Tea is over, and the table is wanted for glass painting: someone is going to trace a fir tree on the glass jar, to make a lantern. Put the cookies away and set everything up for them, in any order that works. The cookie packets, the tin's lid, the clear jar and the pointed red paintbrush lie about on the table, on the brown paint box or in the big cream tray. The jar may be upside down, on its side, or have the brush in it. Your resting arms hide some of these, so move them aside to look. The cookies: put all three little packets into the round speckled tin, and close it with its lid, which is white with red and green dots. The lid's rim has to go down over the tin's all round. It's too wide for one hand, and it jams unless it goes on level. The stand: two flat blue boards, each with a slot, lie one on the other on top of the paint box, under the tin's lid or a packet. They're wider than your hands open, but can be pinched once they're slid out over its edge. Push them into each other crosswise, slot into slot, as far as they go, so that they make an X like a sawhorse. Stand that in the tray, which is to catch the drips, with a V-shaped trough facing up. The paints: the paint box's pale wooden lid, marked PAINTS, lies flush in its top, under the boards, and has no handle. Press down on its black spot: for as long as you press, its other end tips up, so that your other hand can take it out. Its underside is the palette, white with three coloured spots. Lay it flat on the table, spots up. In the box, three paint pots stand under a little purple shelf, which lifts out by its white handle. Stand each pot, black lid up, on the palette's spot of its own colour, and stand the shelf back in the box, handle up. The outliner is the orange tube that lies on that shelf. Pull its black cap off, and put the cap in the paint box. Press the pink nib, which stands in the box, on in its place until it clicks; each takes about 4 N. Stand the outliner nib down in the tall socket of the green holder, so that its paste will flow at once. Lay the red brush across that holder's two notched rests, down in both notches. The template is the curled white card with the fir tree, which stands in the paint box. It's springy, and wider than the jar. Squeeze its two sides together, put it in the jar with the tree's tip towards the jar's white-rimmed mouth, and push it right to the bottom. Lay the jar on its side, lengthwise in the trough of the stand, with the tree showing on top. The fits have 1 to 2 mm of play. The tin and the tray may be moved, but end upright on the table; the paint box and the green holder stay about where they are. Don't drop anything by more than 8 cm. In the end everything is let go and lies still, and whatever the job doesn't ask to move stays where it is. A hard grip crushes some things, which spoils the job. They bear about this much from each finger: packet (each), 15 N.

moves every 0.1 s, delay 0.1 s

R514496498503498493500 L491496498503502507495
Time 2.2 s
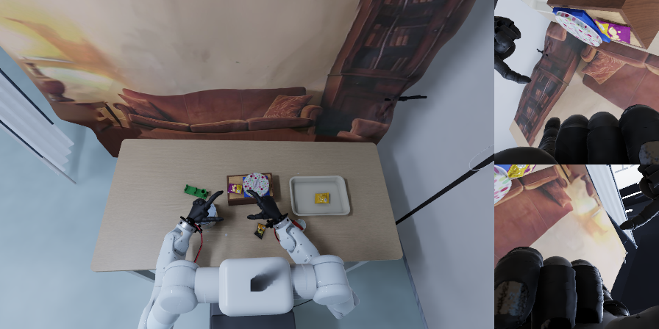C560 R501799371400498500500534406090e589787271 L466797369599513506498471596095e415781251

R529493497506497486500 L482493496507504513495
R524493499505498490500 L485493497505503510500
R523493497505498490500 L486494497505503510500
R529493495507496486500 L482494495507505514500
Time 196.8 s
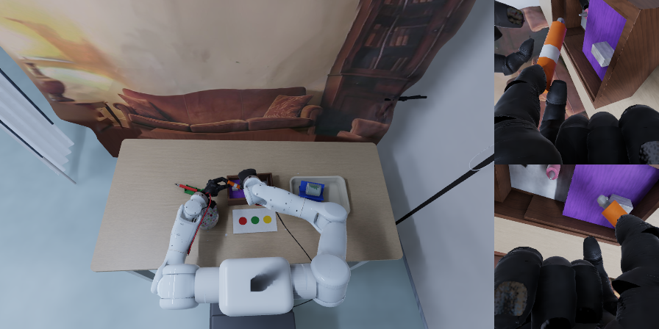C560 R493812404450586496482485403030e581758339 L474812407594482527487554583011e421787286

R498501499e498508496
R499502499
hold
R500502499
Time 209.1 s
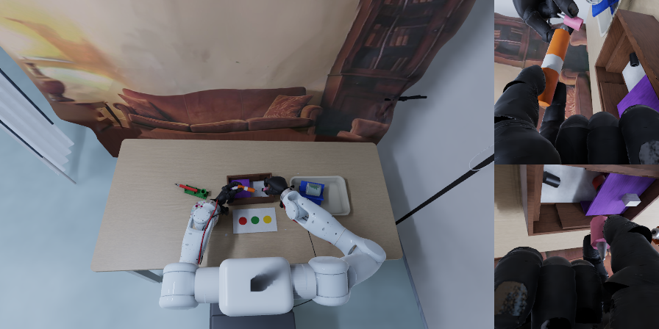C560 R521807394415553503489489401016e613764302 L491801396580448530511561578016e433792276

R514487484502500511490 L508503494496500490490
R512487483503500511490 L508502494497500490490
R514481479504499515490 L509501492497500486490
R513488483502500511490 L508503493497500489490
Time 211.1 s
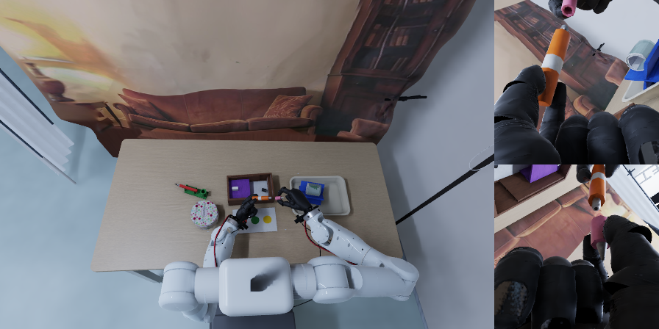C560 R533788375400502505495498400016e627748284 L509802382539417540545555570016e454792265

R500503500 L504500497
R501502500
hold
hold
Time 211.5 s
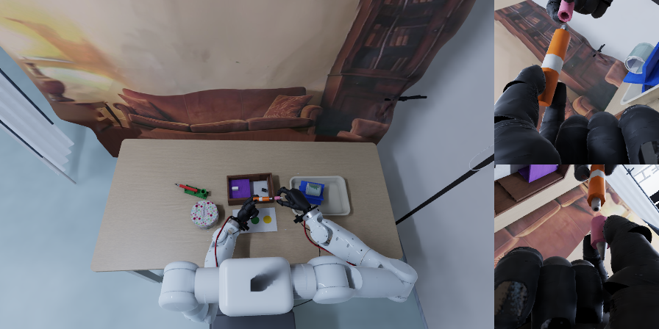C560 R533788376400501506494498400016e626750283 L510802381538417540546555570016e454792265

R500502499
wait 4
R498502501500500502490
R497504501500500503490
R497505502501500503490
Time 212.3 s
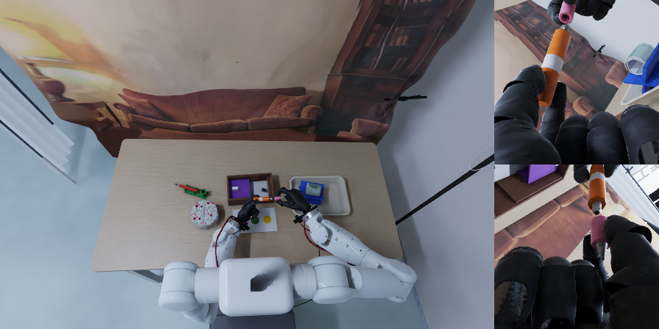C560 R532789375400499506494497400016e625752283 L510802381538417540546555570016e454792265

R497504503501500503490
R496503503
R494503502
R496502501
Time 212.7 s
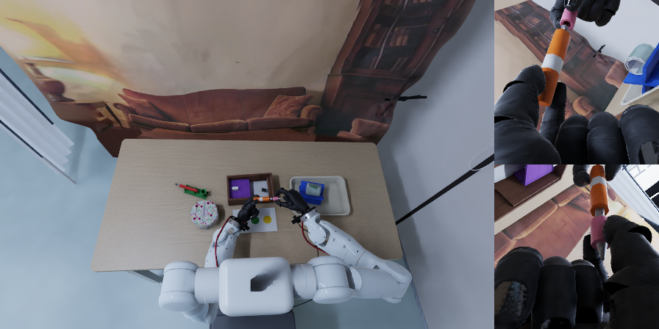C560 R530791376400496505495498400016e624755283 L510802381538417540546555570016e454792265

R496502502
R495502502
R496502501
R496502501
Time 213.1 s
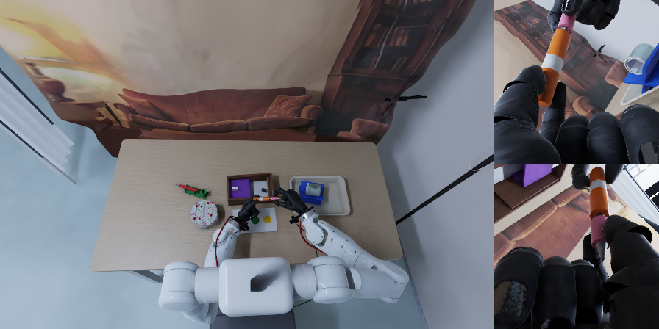C560 R529792376400496506494498400016e622758283 L510802381538417541546555570016e454792265

R494503501
R495502501
R496502502
R495502502
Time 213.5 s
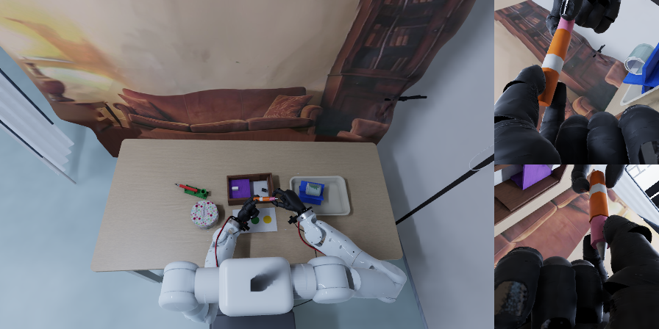C560 R527793377400496506495498400016e621759283 L510802381538417541546555570016e454792265

R495502501
R494503500
R493504500 L502500499
R500500500 L503499498
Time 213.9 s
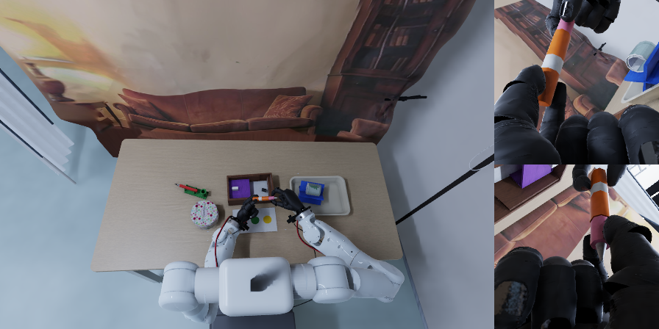C560 R526793378400496506494499400016e620761283 L509803382538417541545555570016e454792265

R500500500500500500490 L504498498
L503498498
L502498498
R499501499 L502498499
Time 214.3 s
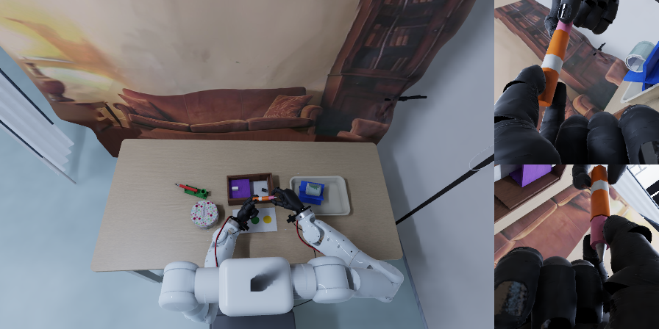C560 R526793378400496507494499400016e620761284 L509803382538417541545555570016e454792265

R499501499 L502498499
R499501499500500500522 L502498499
R499501499500500500522 L502498499
R499501499500500500514 L502499499
L498501501
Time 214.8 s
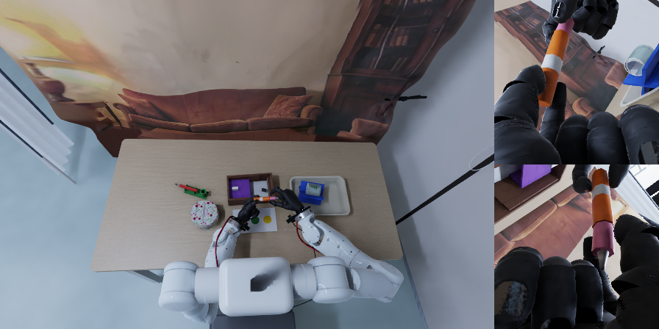C560 R526793378400496506494499400031e620761283 L511802381538417540546555570016e454792265

L498501501
L499502501
hold
R507496499
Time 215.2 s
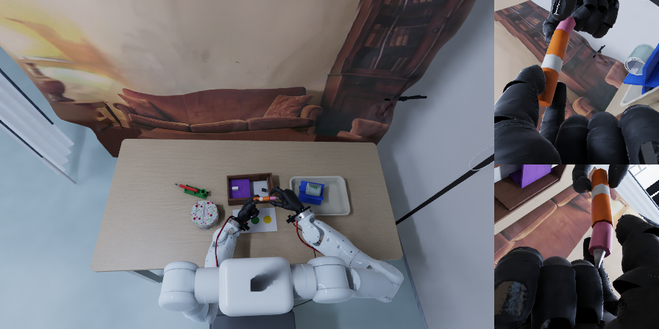C560 R526793378400496506494499400032e621760283 L510803381538417540546555570016e454792265

R514493497
R518489497
R517489497
R517489497
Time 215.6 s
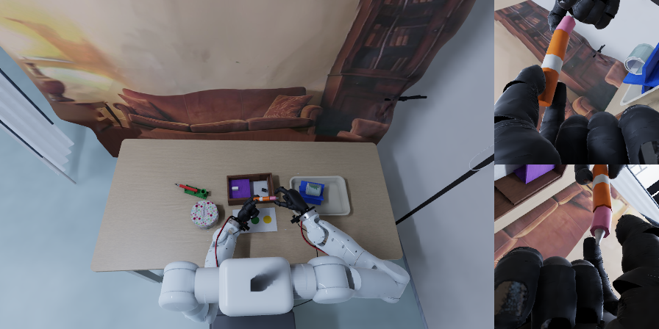C560 R533790377400496507493499400032e624754283 L510803381538417540546555570016e454792265

R517489496
R510499504499498492500 L490499504502501508490
R502509512498496484500 L480499507504501516490
R499508518498496482500 L473497510506500519490
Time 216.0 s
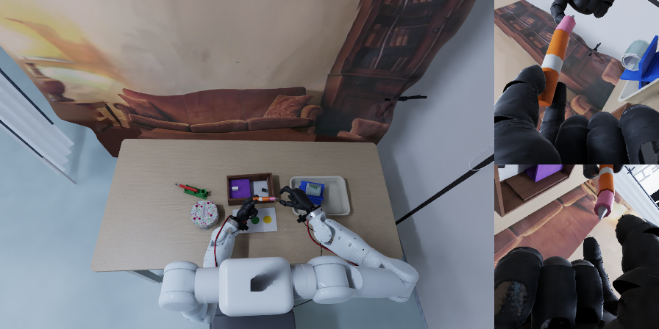C560 R537791378400507504496497400032e627749284 L506803383548421538540558571016e450793265

R500508519499497482500 L475497509506501518490
R499508519499496482505 L475497509506501518490
R499510518498496483505 L475497509506501519490
R499509519499497483500 L475497509506501519490
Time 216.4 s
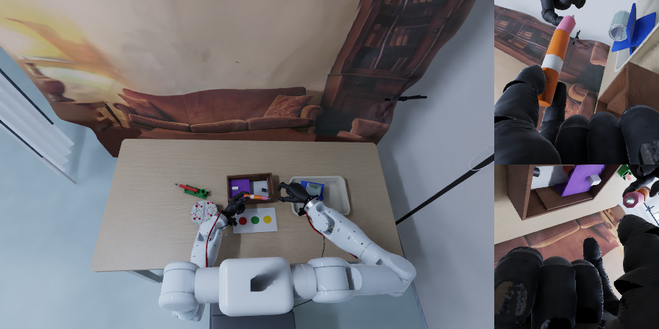C560 R536797385406534497501494400035e625751289 L496803386568434532524562575016e440792267

R499510519499497482500 L475497509506501518490
R499509519498496482500 L475498509505501518490
R499508519498496483500 L475498509505501519490
R498508519499497483505 L476497509506501519490
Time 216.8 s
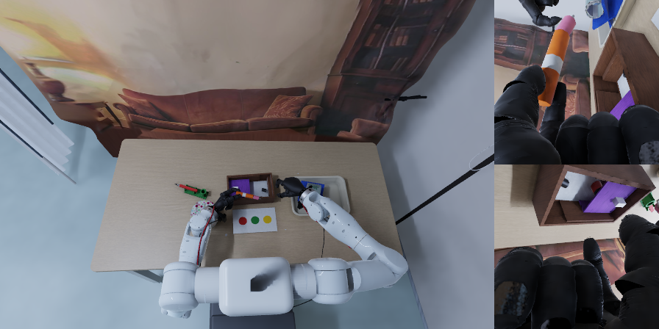C560 R536802391419558491504491401036e621755296 L486802389584453527508561579016e429791270

R498510519498497482505 L476497509506501519490
R497510518498496483500 L476497509506501518490
R498509519498496483500 L475497509506501518490
R499510519498496482500 L476498509505501519490
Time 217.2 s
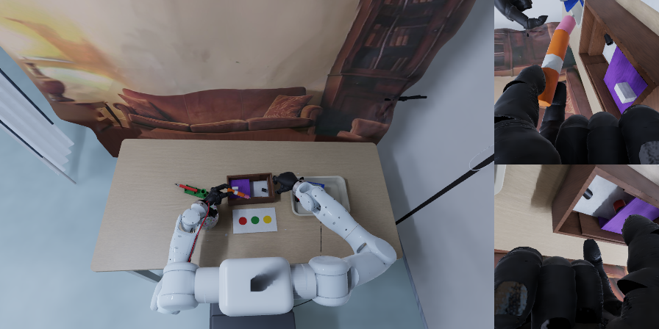C560 R536808398438577485506486401039e615759307 L476802393594476523494555584016e420788273

R498510519498496482500 L476497509505501519490
R498505512499498490500 L477497509505501518490
R498500505 L477498508505501518490
L477498508505501519490
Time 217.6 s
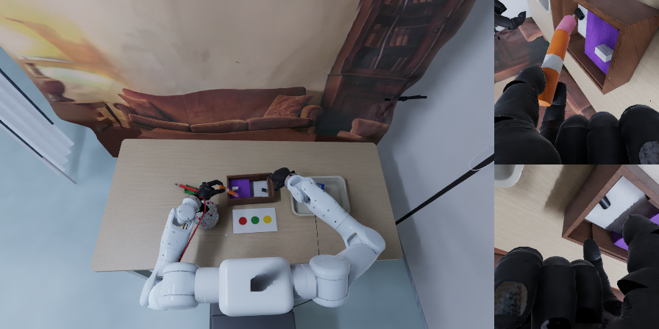C560 R535811403451585482507484402039e610760314 L466801397598501522480545587016e411783276

L477498508505501519490
L478498508505501519490
L478499507505501519490
L478499507505502518490
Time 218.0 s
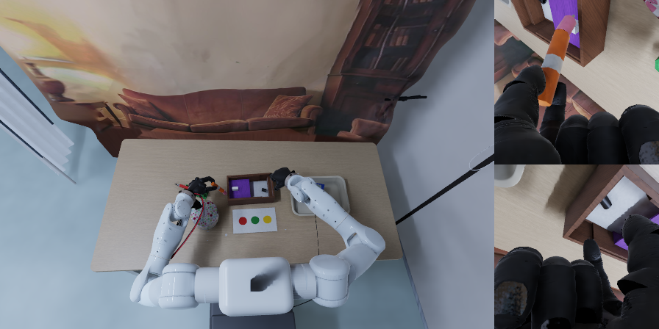C560 R535811403451586483507484402039e610760314 L456801400594527522470532590016e404778279

L477499508505502518490
L477499508505501519490
L478499508505501519490
L488499504503501510490
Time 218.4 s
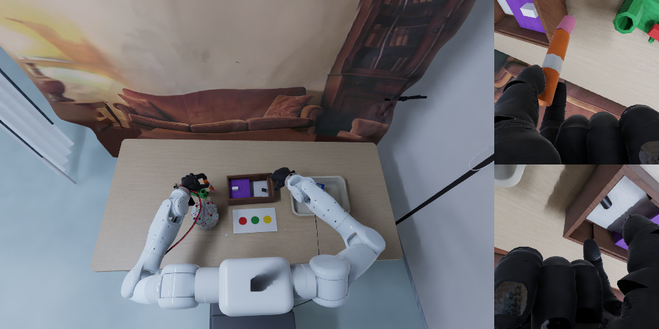C560 R535811403451586483507484402039e610760315 L445800404583551523465515592016e398773282

L489500504502501509490
L486501504503501511490
L486499505503500511490
L492500502502500507490
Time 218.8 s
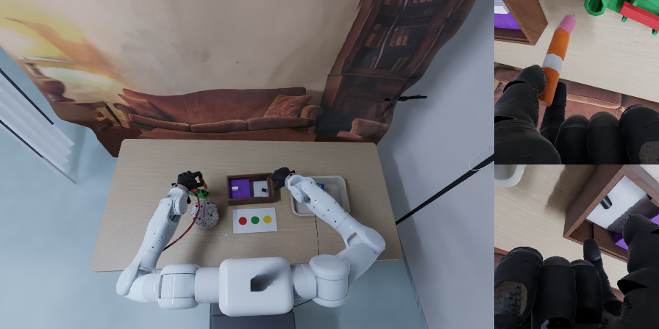C560 R535811403451586483507484402039e610760315 L441800405576560525464507593016e396770283

L496504501501500503490
L497507501500500502490
L497510500500500503490
L498508500
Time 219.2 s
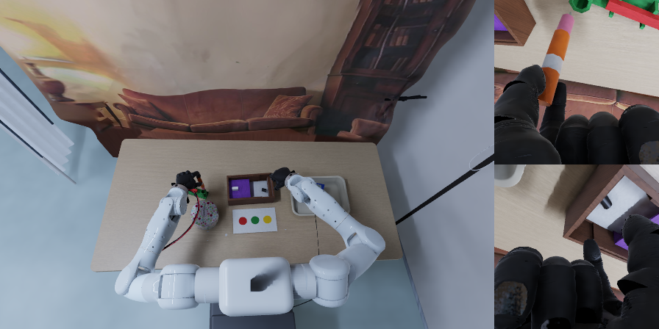C560 R535811403451586483507484402039e610760315 L439802406573563526464505593016e395770283

L498508500500500502490
L498509500
L499506500
L499503500
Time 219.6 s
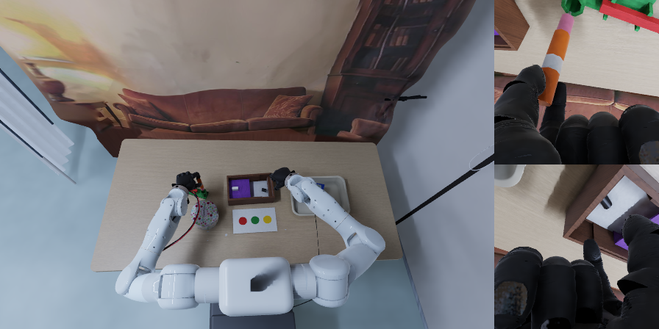C560 R535811403451586483507484402039e610760315 L438805406572565526463504593016e395770283

hold
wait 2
L501502500500500501490
L501503500
L501503500501500500490
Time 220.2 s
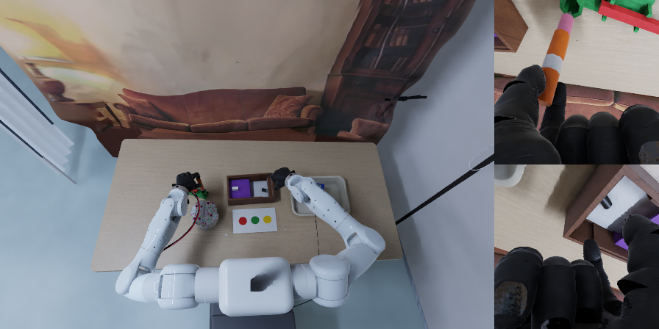C560 R535811403451586483507484402039e610760315 L439805406572565525464504593016e395770283

L500503500
L500506499
L500507500
L500507500
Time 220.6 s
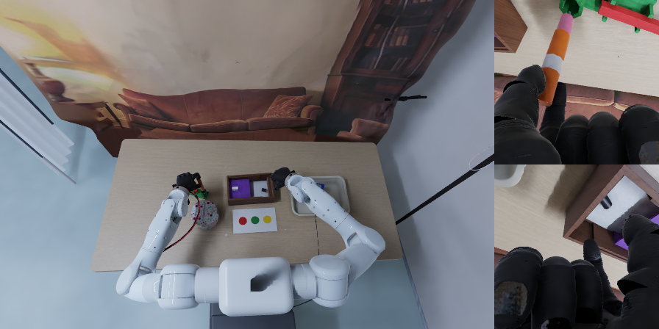C560 R535811403451586483507484402040e610760315 L439807406572565526463503593016e396771283

L500508499
L500508499
L500508499
L500507500
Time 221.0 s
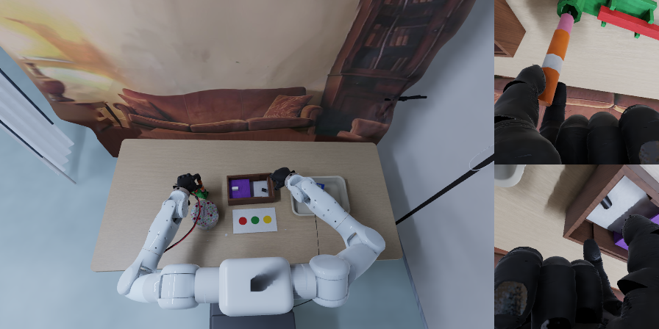C560 R535811403451586483507484402040e610760315 L438809406572565526463503593016e397771283

L500508500
L500507500
L500507499
L500507499
